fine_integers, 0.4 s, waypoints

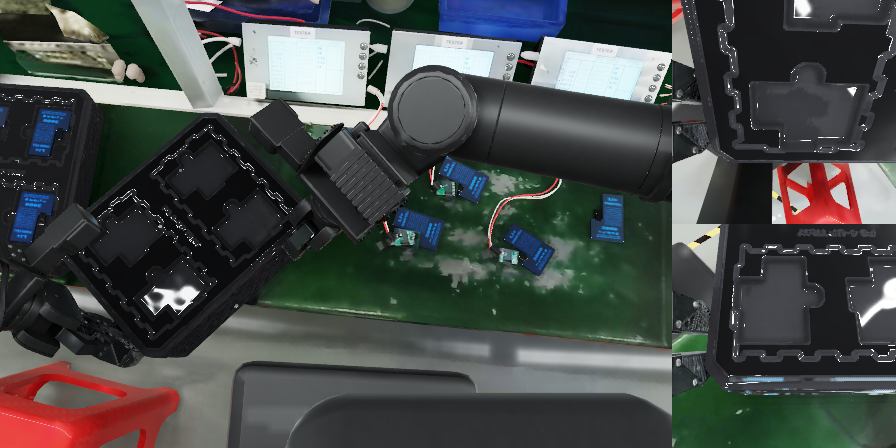R 298 110 105, -11 28 -95, 72 -63 -28, 16. L 136 320 99, -23 -51 -83, -55 -63 55, 16. Camera 148 54 844, 23 2 -97, 8 -100 0
29800,11011,10484,-25899,-11420,-154,1625,13555,31965,9925,24068,-8320,-751,1600

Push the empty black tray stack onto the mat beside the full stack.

31295,11984,11350,-25853,-11590,-600,1608,14606,31309,10326,24162,-8187,-307,1638
